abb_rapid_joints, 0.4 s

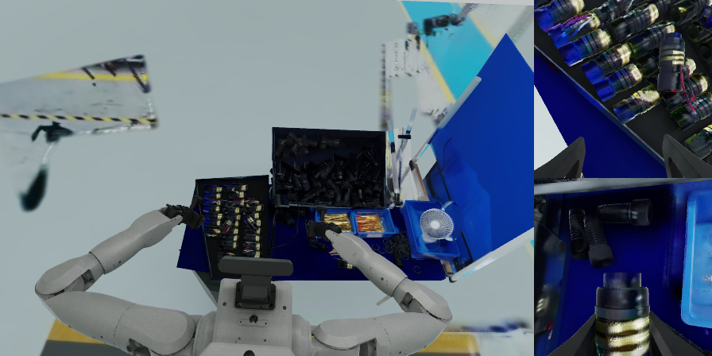R joints -36 -63 62 108 -106 -27 -29, 559 -227 129, 50 35 -79, 11 -93 -34, 37. L joints 66 76 -88 -110 86 44 -6, 547 310 192, 37 -29 -88, -51 -86 7, 58. Camera -89 -34 1488, 56 2 -83, 4 -100 1
T_ROB_R: MoveAbsJ [-35.6,-63.0,62.0,107.9,-106.4,-27.1,-29.5], vmax, fine, tool0;
T_ROB_R: g_MoveTo 36.6;
T_ROB_L: MoveAbsJ [65.6,76.3,-87.7,-109.9,86.0,43.7,-5.6], vmax, fine, tool0;
T_ROB_L: g_MoveTo 58.2;

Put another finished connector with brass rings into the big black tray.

T_ROB_R: MoveAbsJ [-36.9,-63.9,59.0,118.5,-107.3,-32.3,-35.3], vmax, fine, tool0;
T_ROB_R: g_MoveTo 0.0;
T_ROB_L: g_MoveTo 59.6;
